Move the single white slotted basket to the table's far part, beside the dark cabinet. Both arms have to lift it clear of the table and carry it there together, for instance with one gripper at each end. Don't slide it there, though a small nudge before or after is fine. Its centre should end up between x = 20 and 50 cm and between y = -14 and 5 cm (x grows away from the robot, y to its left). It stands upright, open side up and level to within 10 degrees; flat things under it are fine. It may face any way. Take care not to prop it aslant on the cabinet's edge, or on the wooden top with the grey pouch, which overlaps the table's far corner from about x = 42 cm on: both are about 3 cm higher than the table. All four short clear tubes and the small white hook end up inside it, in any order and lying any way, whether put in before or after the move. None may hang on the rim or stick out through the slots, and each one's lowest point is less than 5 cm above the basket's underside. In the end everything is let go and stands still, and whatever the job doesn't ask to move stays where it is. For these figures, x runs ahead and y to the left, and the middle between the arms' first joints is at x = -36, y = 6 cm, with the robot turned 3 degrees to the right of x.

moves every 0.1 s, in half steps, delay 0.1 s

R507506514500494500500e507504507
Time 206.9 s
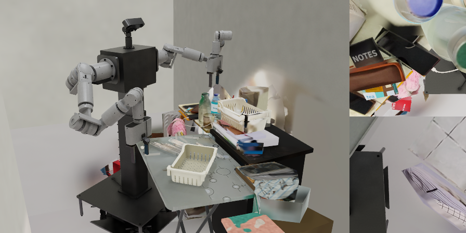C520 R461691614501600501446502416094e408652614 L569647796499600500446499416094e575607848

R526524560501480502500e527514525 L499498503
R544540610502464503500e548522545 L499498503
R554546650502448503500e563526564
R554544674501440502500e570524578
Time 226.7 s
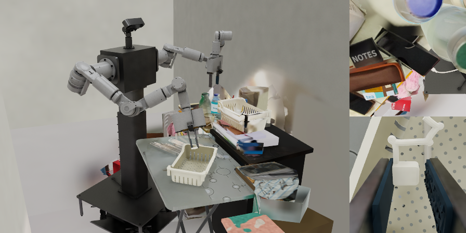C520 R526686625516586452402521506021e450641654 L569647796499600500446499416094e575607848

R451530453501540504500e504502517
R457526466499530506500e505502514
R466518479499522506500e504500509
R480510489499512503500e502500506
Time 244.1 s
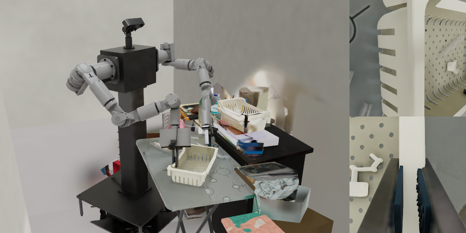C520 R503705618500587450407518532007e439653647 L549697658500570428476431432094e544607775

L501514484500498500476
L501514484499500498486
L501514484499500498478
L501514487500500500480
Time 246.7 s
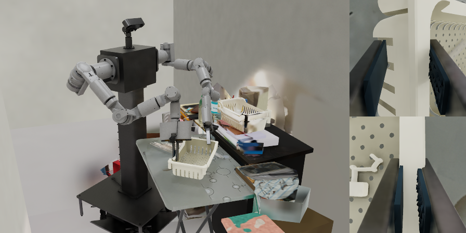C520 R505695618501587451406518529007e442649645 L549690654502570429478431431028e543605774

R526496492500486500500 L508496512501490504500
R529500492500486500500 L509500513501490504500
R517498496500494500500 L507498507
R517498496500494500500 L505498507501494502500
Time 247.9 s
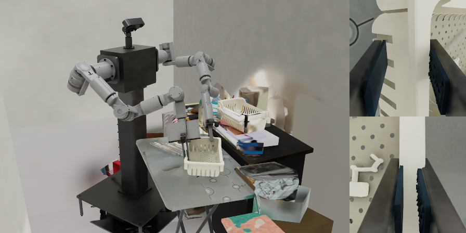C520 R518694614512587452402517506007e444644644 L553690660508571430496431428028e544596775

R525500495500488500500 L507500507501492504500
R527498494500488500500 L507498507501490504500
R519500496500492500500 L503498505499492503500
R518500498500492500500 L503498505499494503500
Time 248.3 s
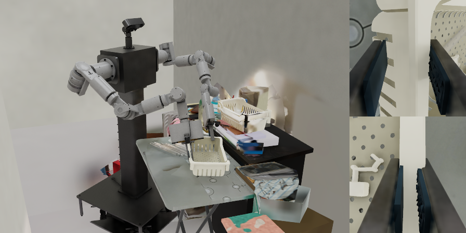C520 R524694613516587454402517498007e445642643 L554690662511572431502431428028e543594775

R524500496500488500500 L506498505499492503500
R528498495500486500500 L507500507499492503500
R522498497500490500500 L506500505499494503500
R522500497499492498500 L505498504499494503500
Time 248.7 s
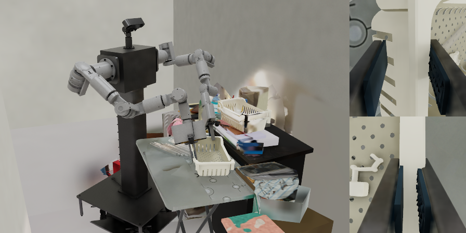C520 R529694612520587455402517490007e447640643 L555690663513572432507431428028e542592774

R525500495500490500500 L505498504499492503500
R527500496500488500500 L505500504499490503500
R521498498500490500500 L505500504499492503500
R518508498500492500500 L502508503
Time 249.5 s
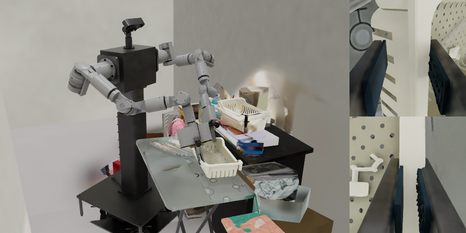C520 R536698611525587458404517479007e449637645 L556694664515572432516431430028e542593773

R503528501 L500528500
R502526499 L500526500
R502520499 L500522500
R500518500 L498520501
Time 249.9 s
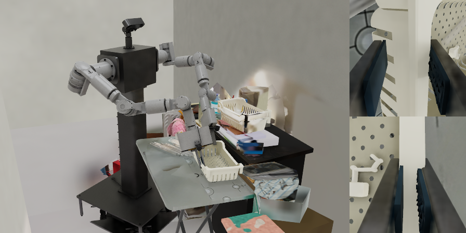C520 R537703610526587458404518478007e448638645 L557699664516572432516430430028e542597773

R500514500 L498516501
R500512500 L501512502
R500506500500500500528 L501506502500500500528
R500502500500498500528 L500502500500500500528
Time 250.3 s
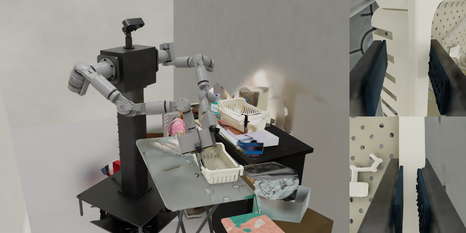C520 R537705610526587458404518478016e448639646 L557701664516572432516430430037e542600773

R500500500500500500518 L500500500500498500518
R500500500500500500505 L500500500500498500505
hold
hold
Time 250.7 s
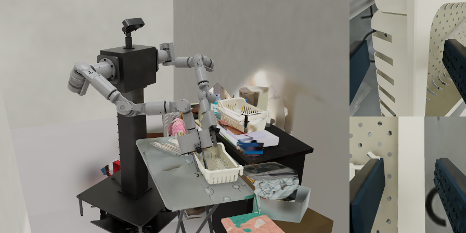C520 R537706610526587458404517477034e448639646 L557701664517572432516430430056e542599773

hold
R499492506 L498492508
R494484509 L496482515
R495484506 L498484511
R496488505 L500480507500500500481
R496486508 L500474510500500500481
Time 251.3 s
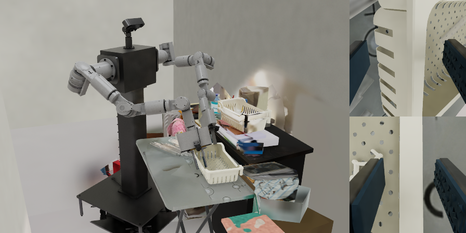C520 R536703612526587458404517477034e448639645 L556698667517572433516431430047e542594774

R496484508 L500472510500500500490
R495484506 L498474508
R495484506 L498474508
R496490505 L499480506
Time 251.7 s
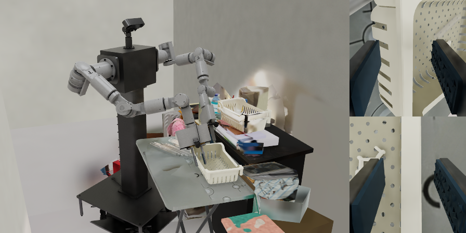C520 R535699614526587458404517477034e447640645 L556692669516572433516431430038e543589775

R499496503 L501490502
hold
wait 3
R496496498e498502497
R486484490502502499500e490506485
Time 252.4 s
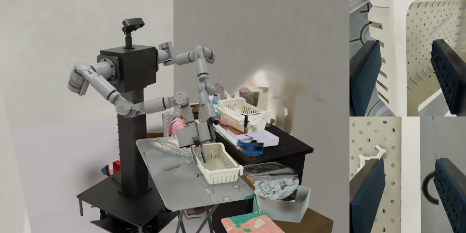C520 R535698614526587458404518478034e446640643 L556691669517572432516430430038e543587776

R473470482503504498500e481508472
R460460477503504498500e474510462
R448454473e467510455
R436450474502502499500e462510451
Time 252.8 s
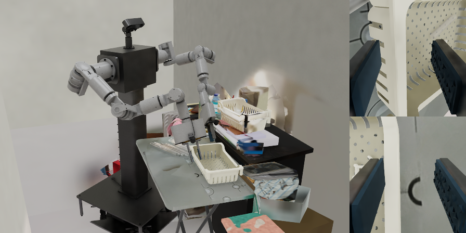C520 R526690610526587459404519480034e442642637 L556691669517572432516430430038e543587776

R427448478e458510449
R422452481498498501500e456508450
R424460484497496502500e458506456
R430468487497496502500e464504464
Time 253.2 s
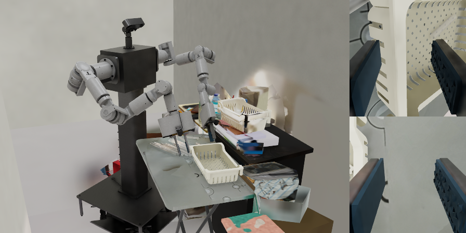C520 R510679606526587459404519479034e434643627 L556691669517572432516430430038e543587776

R444478492498498504500e472502473
R466486497e484500484
R486496497e493500493
hold
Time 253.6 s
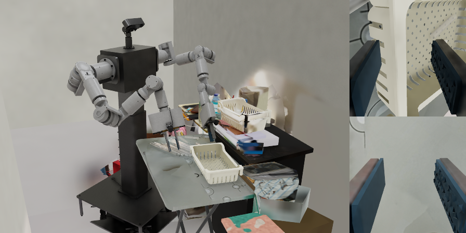C520 R502676605525587458404517478034e429644623 L556691669517572432516430430038e543587776

hold
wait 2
L483506507503506501500e500496500
L439524535518518502500e487482495
L399544576537530501500e469462487
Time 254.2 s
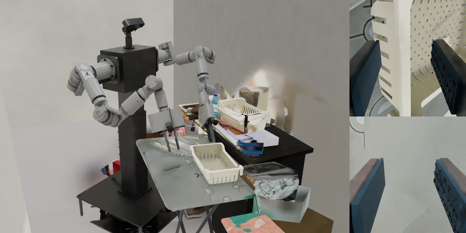C520 R502676605525587458404517478034e429644622 L550693673512576436513435425038e541585775

L391556623551538497500e458450485
L411558667561538490500e453446484
L451546694565534485500e449448486
L492526690561526480500e452454489
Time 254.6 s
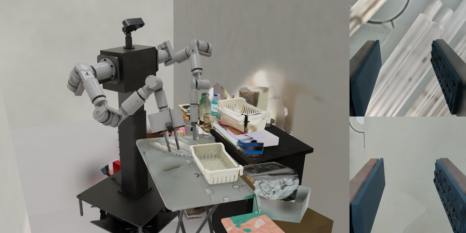C520 R502676605525587458404517478034e429644622 L531705707504596473487473404038e533575772

L517504656549516479500e458464492
L519496596530510484500e475478495
L508496533510504493500e492494498
L503498505
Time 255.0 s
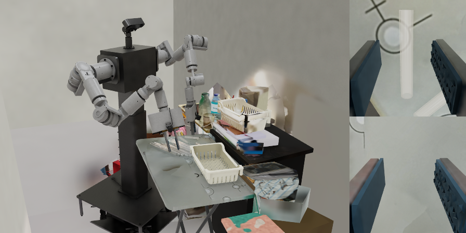C520 R502676605525587458404517478034e429644622 L533706729513599496478499402038e527569771

hold
hold
hold
L501512497
L501524497
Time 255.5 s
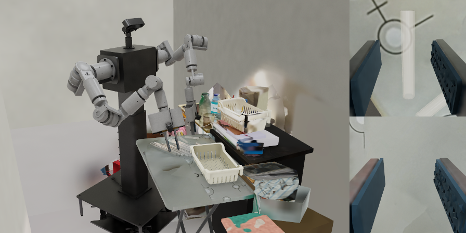C520 R502676605525587458404517478034e429644622 L533707729513599496478499403038e527570771

L501528497
L500518500
L500516500e517520500
L500520500e520526501
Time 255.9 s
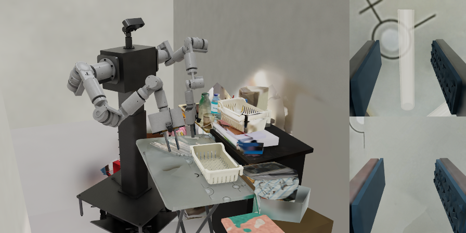C520 R502676605525587458404517478034e429644622 L533711729514599496478499402038e527574769

L499520503
L500514500
L500510500
L500508500
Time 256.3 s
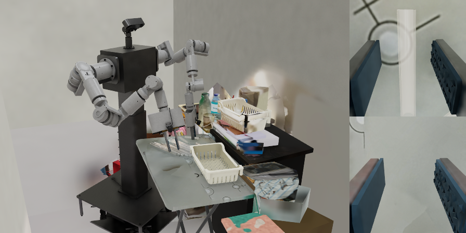C520 R502676605525587458404517478034e429644622 L533714729513599496478499403038e530577769

L500504500502500499495e512510504
L500500500502502499495e512508504
L500500500500502500493
L500500500500500500493
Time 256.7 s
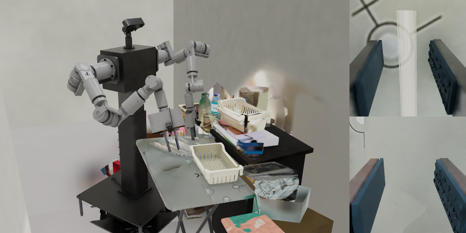C520 R502676605525587458404517478034e429644622 L534715729514599497477500403031e531578769

L500500500500500500493
L500500500500500500493
L500500500500500500493
L500500500500500500493
